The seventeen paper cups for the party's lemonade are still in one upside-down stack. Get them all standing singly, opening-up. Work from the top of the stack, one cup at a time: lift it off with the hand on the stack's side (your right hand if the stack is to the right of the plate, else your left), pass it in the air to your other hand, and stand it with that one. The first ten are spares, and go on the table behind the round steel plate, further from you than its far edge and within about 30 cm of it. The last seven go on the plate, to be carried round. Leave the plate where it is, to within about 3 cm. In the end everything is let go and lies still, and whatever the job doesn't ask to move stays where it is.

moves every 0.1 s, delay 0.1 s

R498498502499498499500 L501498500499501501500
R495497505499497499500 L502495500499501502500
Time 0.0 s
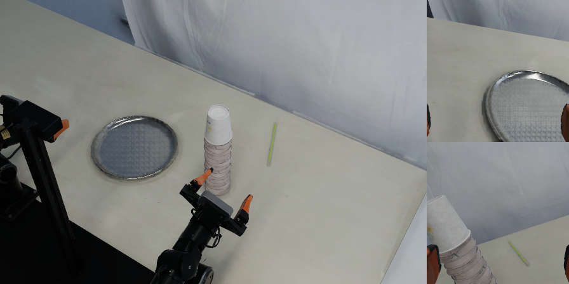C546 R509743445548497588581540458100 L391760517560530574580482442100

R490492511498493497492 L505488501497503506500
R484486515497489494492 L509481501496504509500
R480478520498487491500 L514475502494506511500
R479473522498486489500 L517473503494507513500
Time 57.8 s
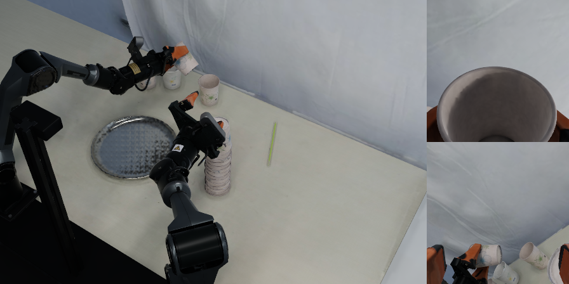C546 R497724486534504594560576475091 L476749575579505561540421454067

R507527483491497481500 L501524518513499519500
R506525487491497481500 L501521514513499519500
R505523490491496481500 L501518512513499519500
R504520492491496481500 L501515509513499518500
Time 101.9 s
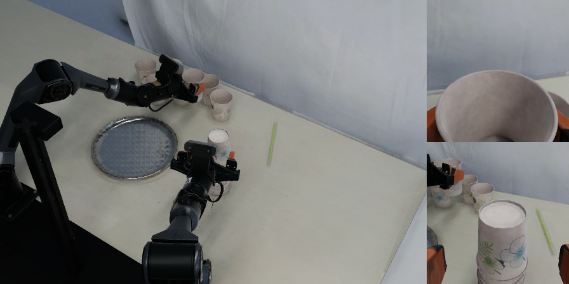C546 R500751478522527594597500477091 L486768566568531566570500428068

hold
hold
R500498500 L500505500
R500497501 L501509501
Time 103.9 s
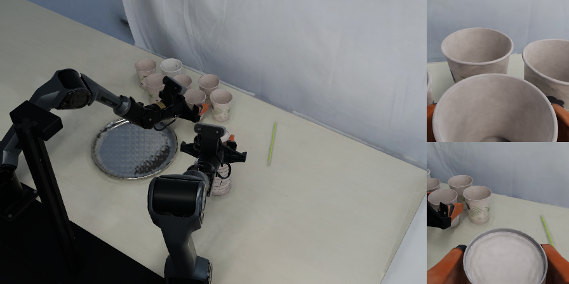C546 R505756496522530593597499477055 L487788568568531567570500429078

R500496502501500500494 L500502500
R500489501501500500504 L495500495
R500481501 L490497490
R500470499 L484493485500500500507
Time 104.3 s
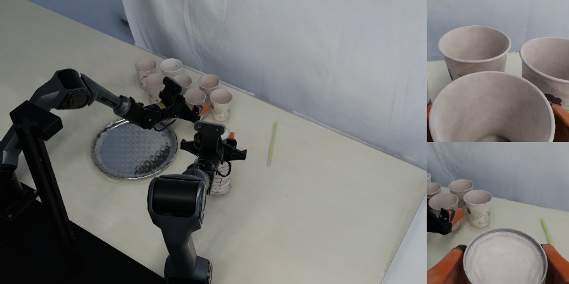C546 R504754497522528593597500477055 L487789567568532566569500428078

R500463498 L481488482500500499507
R501461497 L481484480
R501460498499501502500 L485475484500500497512
R500460499500501504500 L490467489498500495512
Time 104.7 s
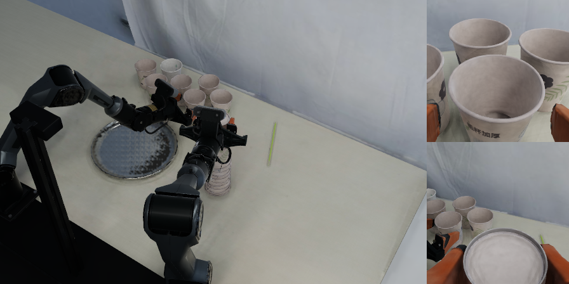C546 R504741498522527594597500477055 L481786562568533565569499428087

R498472504502502509500 L494458492495499492506
R497485509503503512500 L496456491492499489500
R496495510504503513500 L495461491491500489500
R495501512504502514500 L495462489490500489500
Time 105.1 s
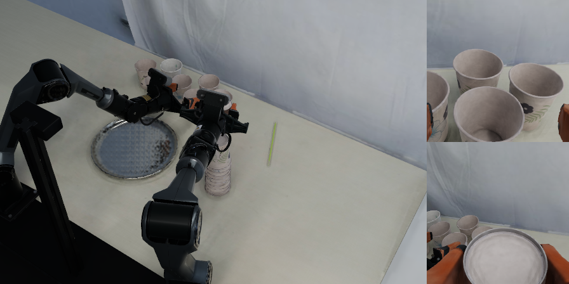C546 R505731500523525594596511473055 L480772559571529564569489429096

R495503514505502514500 L495462487489500489500
R495501514506503514500 L495463486489500489500
R495500514506503514500 L494463484489500489500
R496500515506503514500 L494463481489500489500
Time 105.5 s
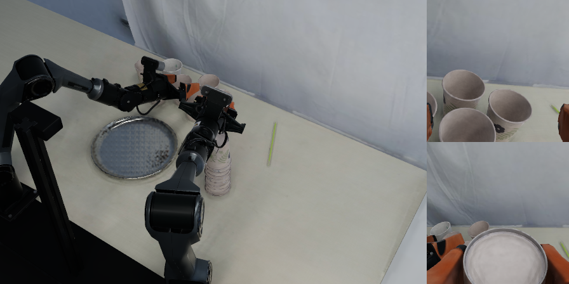C546 R504732504523524594592526471055 L479759556574526562567471431096

R497500514506503515500 L495466480490500489500
R496501515507503516500 L495466478489500488500
R495501517508503517500 L494467476487499486500
R495500513506503513500 L494475480489499489500
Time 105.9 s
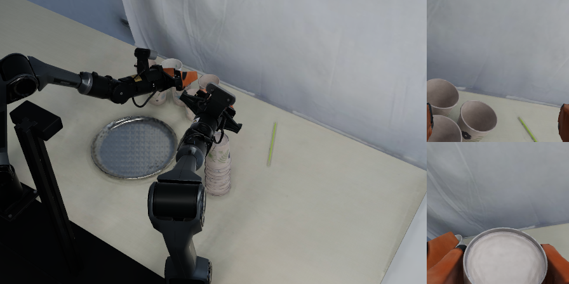C546 R503733509523521595584544469055 L479746550578521559561455435096

R495500515507503514500 L494479479488499488500
R495500517508504517500 L494481476486500486500
R495501519509505521500 L494485472484500483500
R494501520509505521500 L494488472484499482500
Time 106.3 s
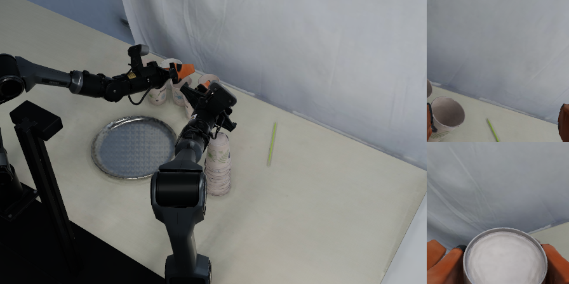C546 R502733515524518595574561470055 L478738543581517556553438442096

R495500520509505521500 L494493474484499481500
R495500520510505522500 L493496477484498481500
R496500518510505522500 L493497481484498481500
R496500516510505522500 L494497483485499481500
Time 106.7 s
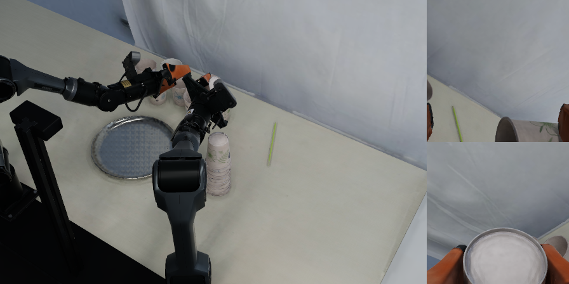C546 R500734522527514595555579473055 L477736534583511554539419456096

R496500513509505521500 L495497486486499480500
R497500511509505521500 L495497487486499481500
R498500507506503515500 L496498491491499487500
R498500506506503515500 L496500492491499488500
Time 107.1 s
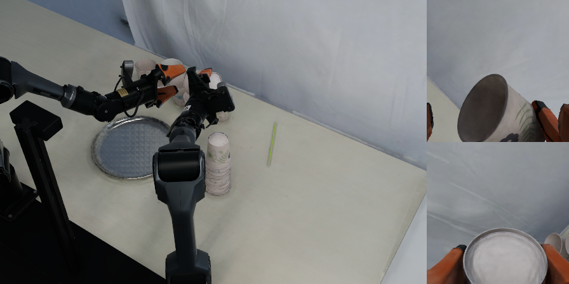C546 R499734527530511595533592479055 L476735529584502555521406472096

R497501507507504516500 L496502493490499487500
R498500505505503513500 L497504495492499490500
R498501504506503514500 L497504496490499488500
R497500504507503516500 L497504495489499487500
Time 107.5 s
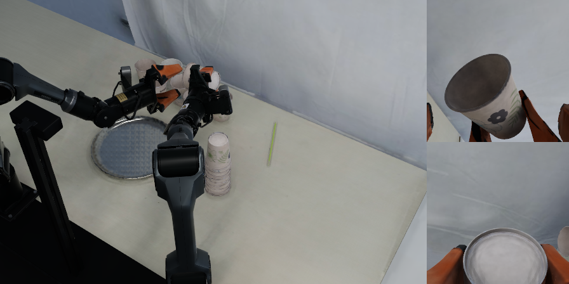C546 R499734529532510594518597484055 L476734527583496555507402482096

R498500505507504516500 L496504495489499487500
R498500505506503514500 L496504495490499489500
R498500503503502508500 L496505498495498494500
R498500501502501504500 L496505500498498497500
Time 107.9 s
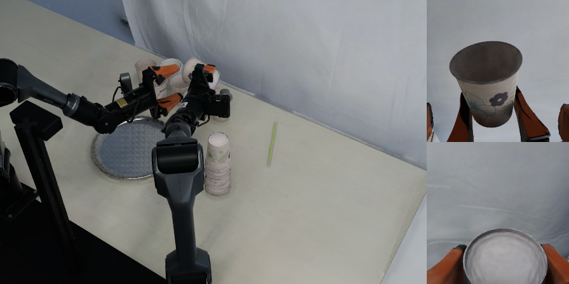C546 R499734530534508594501600491055 L476734525583490556493400493096

R498500500 L496505501
R498501500 L496505501
R498501500 L497505501
R498501499 L497505501
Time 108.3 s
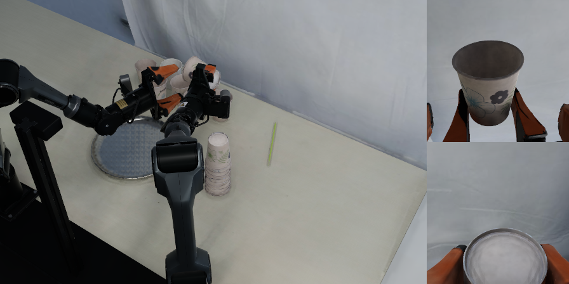C546 R499734531535508593499600492055 L476734525582489556491401494096

R498500499 L497504500
L498502500
hold
hold
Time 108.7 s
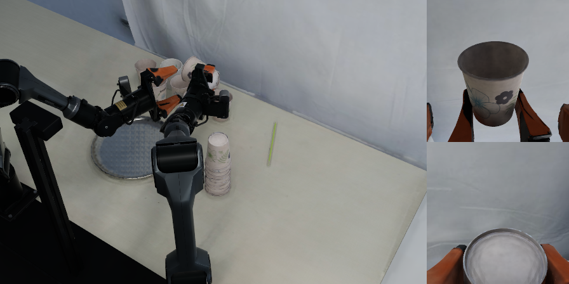C546 R499734531535508593499600492055 L475735525582490557491401495096

hold
L499500501
L499501502
L504501508
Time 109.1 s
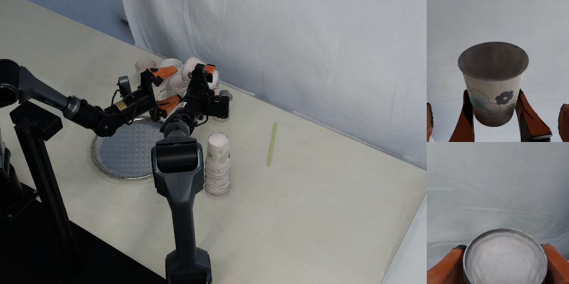C546 R499734531535508593498600492055 L475736525581490557492401494096

L509500514
L520497520
L529493525
L526494520
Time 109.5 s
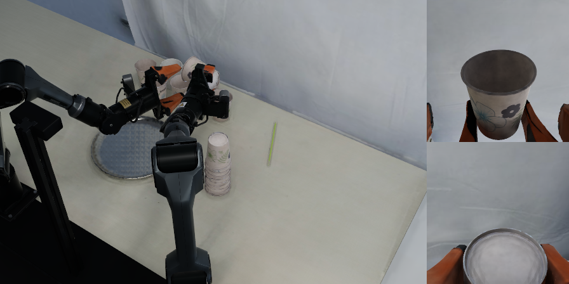C546 R499734531535508593498600492055 L478736529581490558492401493096

L525495518
L526495517
L522494515499502500487
L516495511500502500487
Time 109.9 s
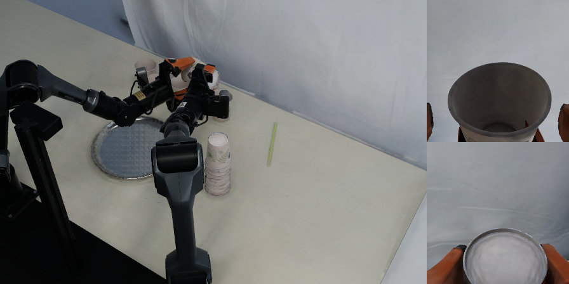C546 R499734531535508593499600492055 L487736535581490558492401494093

L509496507500501500472
L505496504500501500477
L503496502499501500489
L503498502499501500494
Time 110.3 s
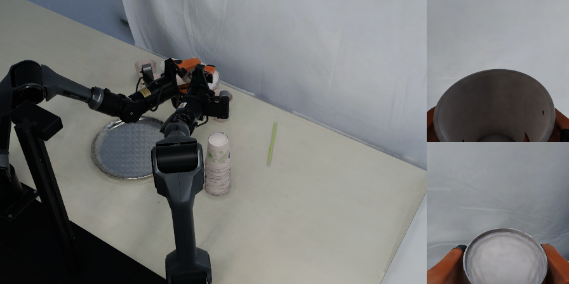C546 R499735530535508593499600492055 L489735537582490557492401493068

L503498502499501500494
L503498502499501500494
R499499500500499500537 L502498502499500500504
R498500500500499500537 L500498502
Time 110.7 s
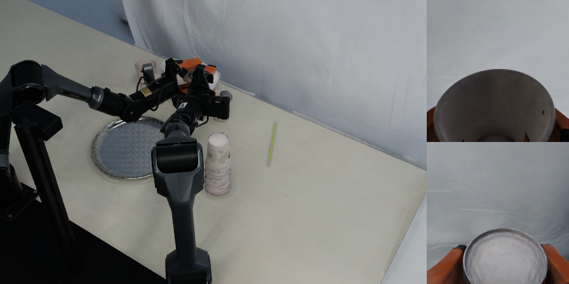C546 R499735530536508593498600492061 L490734537582490556492401494068

R497499493499499498524 L495502506501500502500
R497500485497498496505 L490502509503500504500
R498501472495498490500 L489501513508500508500
R498502463493497486500 L490500513511501511500
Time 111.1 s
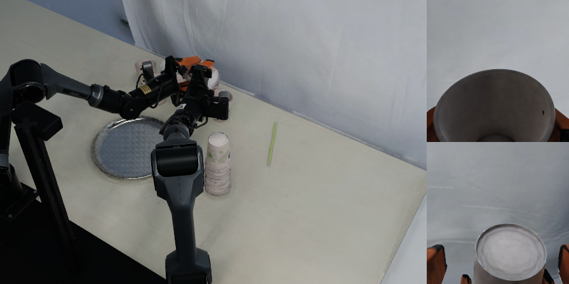C546 R498733527534508594501600491091 L489735540582492557495400493068

R498503466493497487500 L493498510511501510500
R500503465493496487500 L499503506511501511500
R501504463493496486500 L505507503512501511500
R500506461492496486500 L508508501512502511500
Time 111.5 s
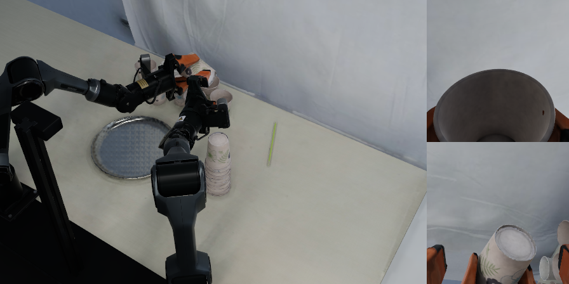C546 R497732515532508594516598486091 L487737544583497555507402484068

R502507460491496485500 L509511501513502512500
R504507459491497485500 L508513501513501512500
R505507461491497486500 L507513502512501512500
R505510460491497485500 L507515502513501513500
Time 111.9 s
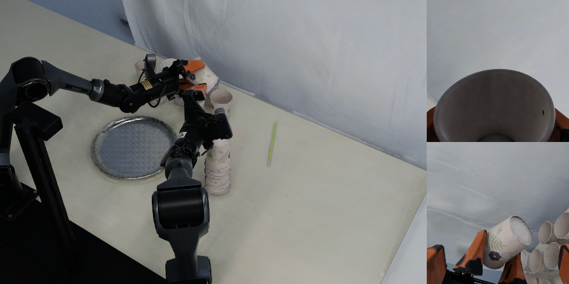C546 R497732501528510595533593481091 L490742545584502554520406472068

R506514459490496483500 L507517502514501514500
R505514468491497487500 L506513501512501511500
R504519473490497485500 L506515501513502512500
R503524474490496483500 L507517502515502513500
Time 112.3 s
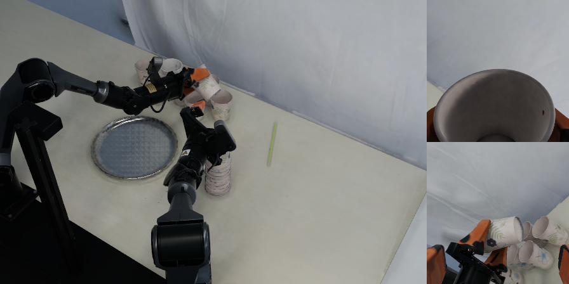C546 R499733488526512596549584476091 L492748546584508553533414460068

R503529477489495480500 L508520503517502516500
R502531482488495479500 L509521502517501517500
R501529487488494479500 L508520502517501517500
R502527490488495479500 L507518501517501517500
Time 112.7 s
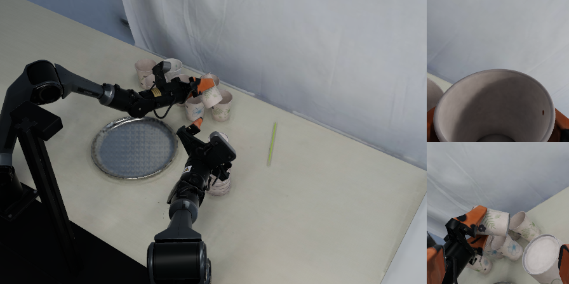C546 R499741481524516596567569472091 L494756547584515553547430446068

R502525493488495479500 L505516501516501517500
R502523494488495479500 L505513499516501517500
R502521495489495479500 L505511498516502517500
R502520497489495480500 L504509497516502516500
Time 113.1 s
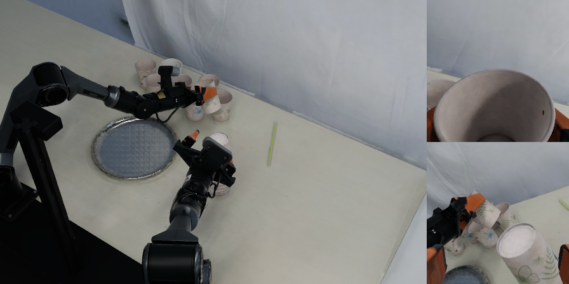C546 R499746479522520595583548471091 L495762549580523555558452435068

R502516498491497486500 L503505497511501511500
R502515499490497486500 L503504497511501511500
R503517499489497484500 L503504497513501513500
R503515499491498488500 L503502496511501510500
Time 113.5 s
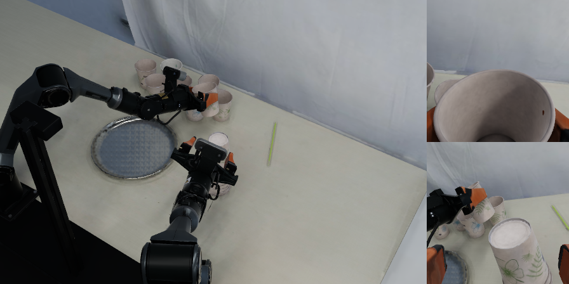C546 R499749478521523595592528473091 L496765549578528557563471428068

R503513499491498487500 L502502496511501511500
R503514499490498485500 L502503496512501512500
R503515499490498486500 L502503497512501513500
R502514500491498488500 L502503497511501511500
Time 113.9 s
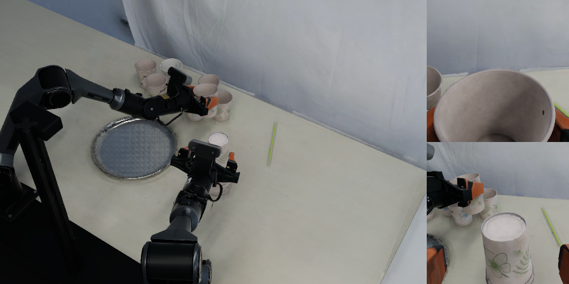C546 R500751478522526594596509475091 L496767549574531559565490424068

R502510500494499493500 L502501496506501506500
R501508500496499497500 L502499496503500502500
R501507500497500500500 L502498496
R501507500497500501500 L502497496
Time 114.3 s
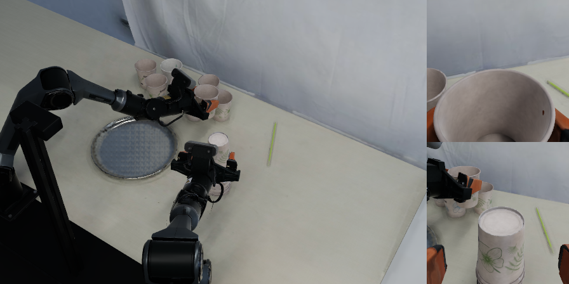C546 R500752478522528593597499477091 L496768549572533560564500423068

R501508500497501502500 L502497497
R502508500497501502500 L501496497
R502506500498501502500 L501496498
R501504500 L500497499
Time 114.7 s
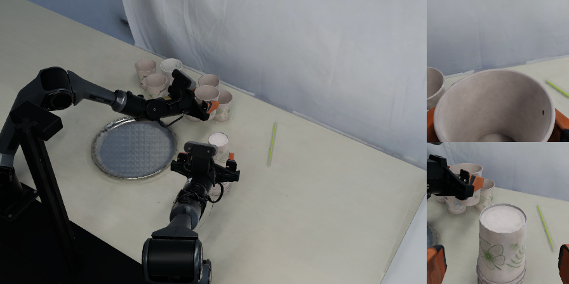C546 R500753478522530593597499477091 L496768548573533560564500423068

L500497500
L500498501
hold
hold
